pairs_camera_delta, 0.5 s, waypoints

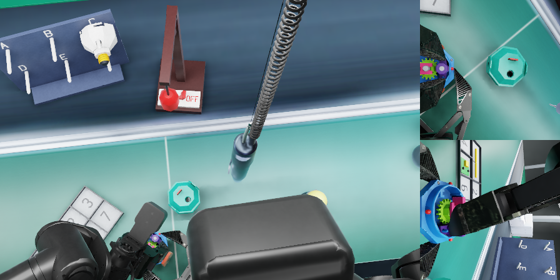R -146 257 1145, -80 -44 41, 56 -80 24, 79. L -129 233 1104, 19 -1 98, 83 53 -16, 28. Camera 1217, 0 -29 -96

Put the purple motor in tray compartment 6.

R: position x=+0 y=+0 z=+0 rotation rx=+0.1 ry=+0.1 rz=-0.1 grip=-13 | L: position x=+0 y=-1 z=-1 rotation rx=-0.3 ry=+0.2 rz=+0.3 grip=-19
